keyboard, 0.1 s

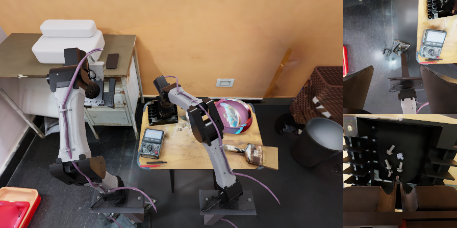R -64 877 603, -21 92 32, 97 14 22, 7. L -284 593 457, 2 88 48, 100 1 -5, 87. Camera 905, -2 82 57, 100 3 0

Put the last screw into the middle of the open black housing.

R> a1 r1 x7
